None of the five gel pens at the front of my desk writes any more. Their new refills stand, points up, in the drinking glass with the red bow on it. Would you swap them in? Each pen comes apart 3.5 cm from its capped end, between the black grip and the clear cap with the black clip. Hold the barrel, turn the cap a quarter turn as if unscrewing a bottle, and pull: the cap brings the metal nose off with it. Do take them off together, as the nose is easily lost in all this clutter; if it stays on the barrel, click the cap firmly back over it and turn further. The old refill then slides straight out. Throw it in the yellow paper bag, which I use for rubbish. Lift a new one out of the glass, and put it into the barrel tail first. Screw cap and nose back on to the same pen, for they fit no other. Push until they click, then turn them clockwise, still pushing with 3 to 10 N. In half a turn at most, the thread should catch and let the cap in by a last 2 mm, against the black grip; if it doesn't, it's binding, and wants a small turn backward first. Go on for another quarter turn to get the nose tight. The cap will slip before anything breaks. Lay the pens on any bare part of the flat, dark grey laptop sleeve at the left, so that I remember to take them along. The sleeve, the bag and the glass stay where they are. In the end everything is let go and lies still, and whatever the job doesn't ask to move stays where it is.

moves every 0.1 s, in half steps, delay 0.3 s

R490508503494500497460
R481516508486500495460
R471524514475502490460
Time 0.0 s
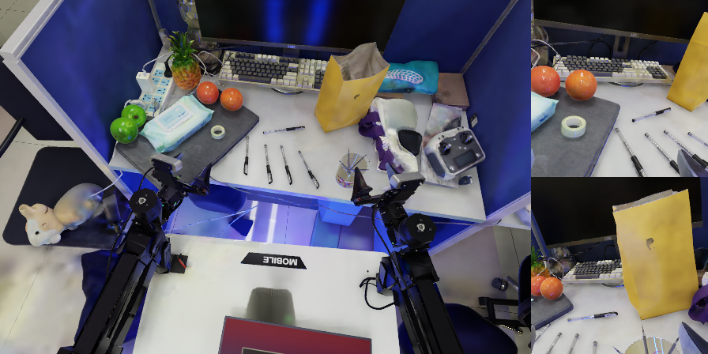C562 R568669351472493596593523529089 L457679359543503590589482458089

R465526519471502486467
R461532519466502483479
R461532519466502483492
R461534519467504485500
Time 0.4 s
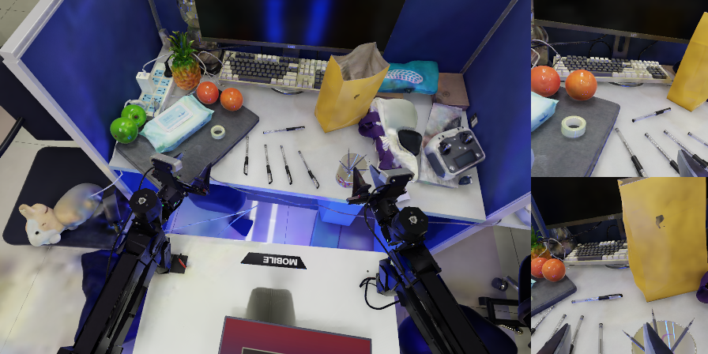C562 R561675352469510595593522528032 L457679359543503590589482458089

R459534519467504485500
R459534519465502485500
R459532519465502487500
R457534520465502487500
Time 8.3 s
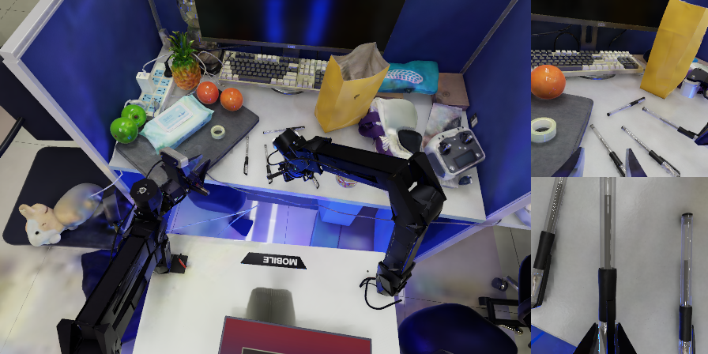C562 R521711368490593536590493542009 L465681361564504577576483437025

R499466508513454493491 L543480506518542504500
R499464508513454493491 L543484504516540503500
R497464508513454493491 L543488504516540503500
R497464508513454493491 L543490504514540503500
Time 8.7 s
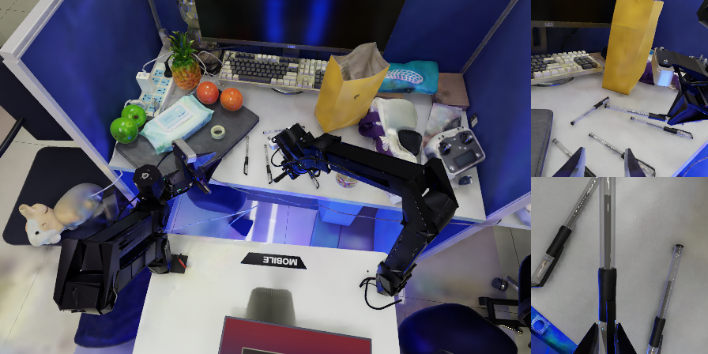C562 R522705369486591540577485562009 L472681363580502560560487421024

R497464510515454493491 L541492505514540505500
R497462510515454493491 L532494501510532503500
R495460510515454493491 L524498500508526503500
R495460508513452493491 L514498499504514502500
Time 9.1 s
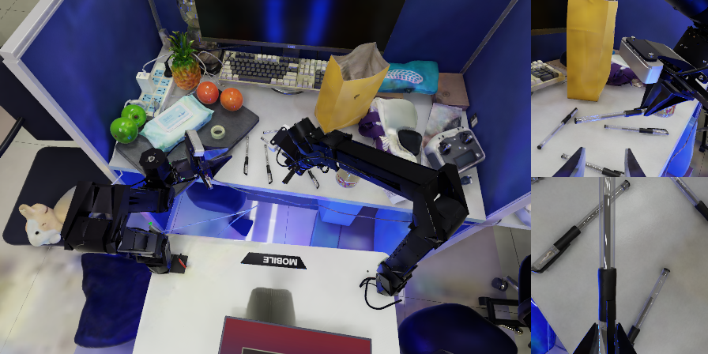C562 R523699370478588541554476580009 L480679365593500536536494407024

R497462506513452493491 L506500498502506502500
R497464506513452493491
R494462504513454493491
R492462505513454493491
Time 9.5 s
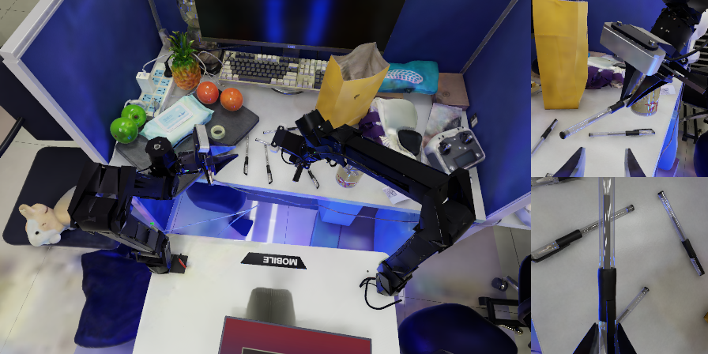C562 R523693372471586542530467589009 L483679365596500526526497404024

R492462503513452493491
R488464501513454493491
R484468499512460495491
R486476497508468495491
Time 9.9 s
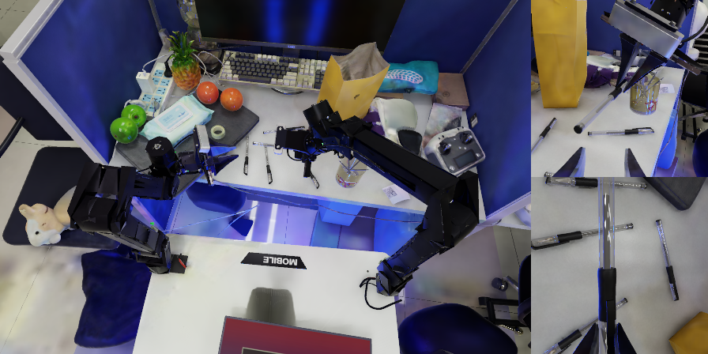C562 R523688374464585540503459591009 L483679365597500526526497403024

R484486495504478498491
R483492493502486498491
R479492494500490500491
R477492494500490500491
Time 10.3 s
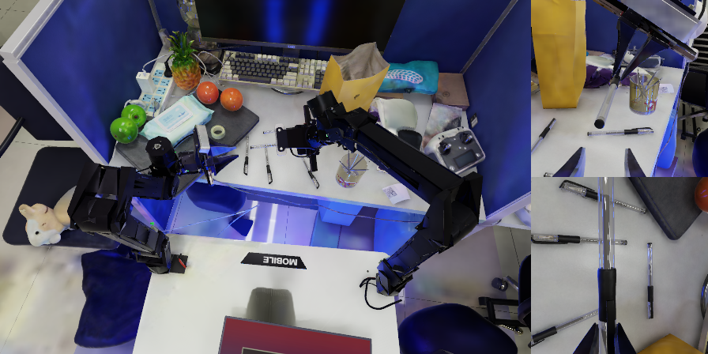C562 R522683375460583538485454587009 L484679365597500526526497403024

R479492494500490500491
R486494495500492502491
R490494495
R492496497
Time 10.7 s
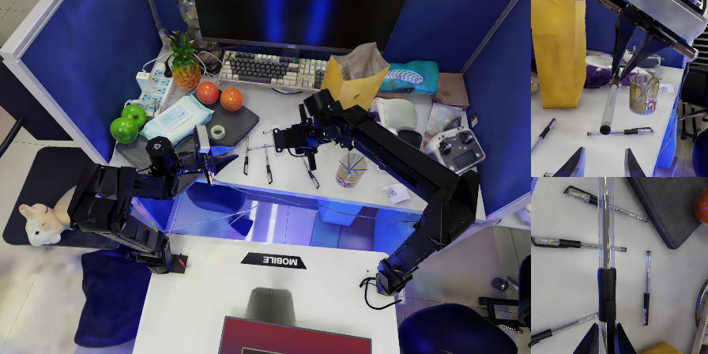C562 R519683374459584536480453586009 L484679365597500526526497403024

R492496497
R492496497
R492496497
R494496499
R496496500
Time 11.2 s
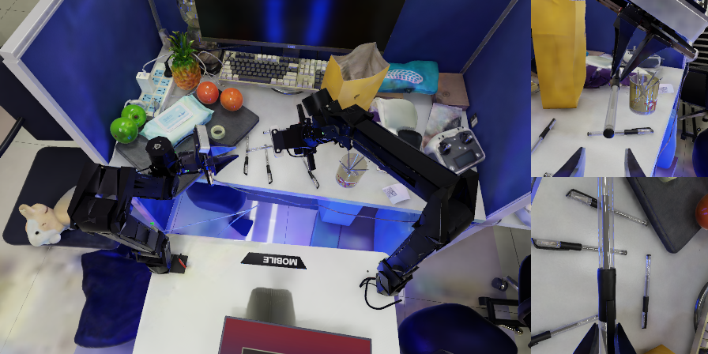C562 R519682374458584536479453586009 L484679365597500526526497403024

hold
hold
hold
hold
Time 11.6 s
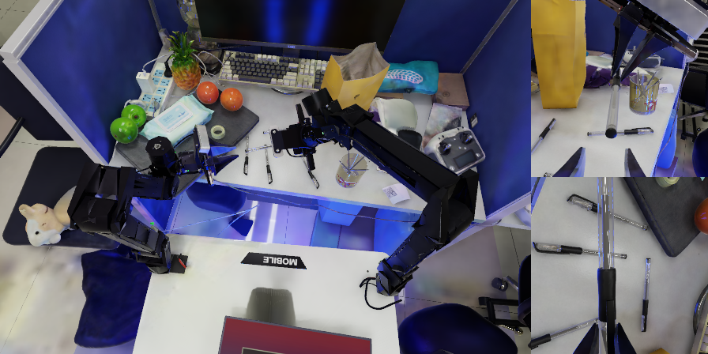C562 R518682374457583535478453585009 L484679365597500526526497403024

R486496497
R472492496
R461492493500500498491
R459494491
R461498489
R465502491
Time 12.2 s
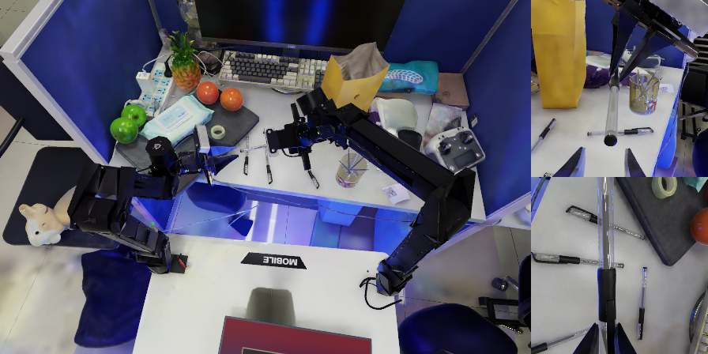C562 R514681373456583535477452585009 L484679365597500526526497403024

R484504495
hold
R506500503 L500500500500500500476
R504500504 L500500500500500500476
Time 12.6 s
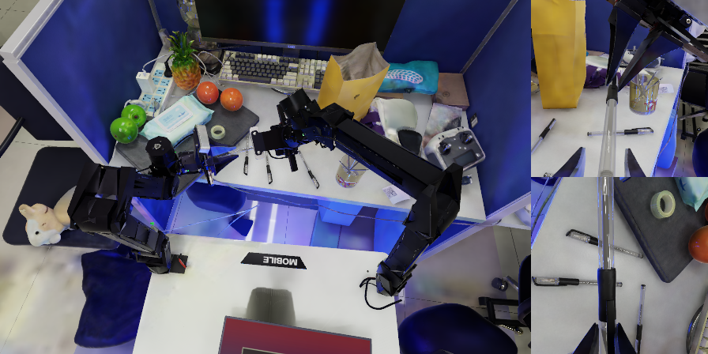C562 R505680371456583534476453585009 L484679365597500526526497403024

R504500504 L500500500500500500488
R504500502 L500500502500500500492
R504500502 L500500502500500500492
L500500500500500500492
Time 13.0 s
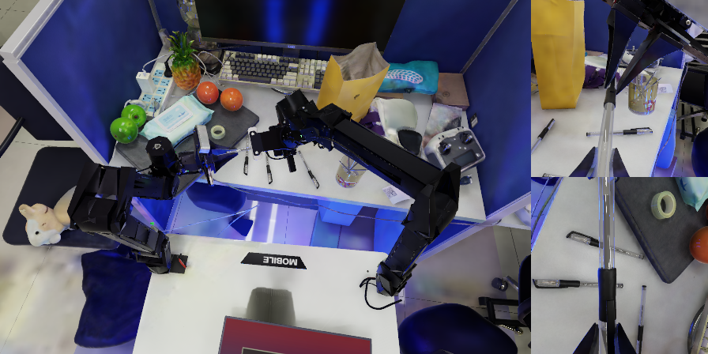C562 R505680371457583535477453585009 L484679365597500525525497403008

L500500500455500488492
L500500500410500475492
L500500500379500468492
L500500500371500467492
L498500502369500467492
L498500502367498465492
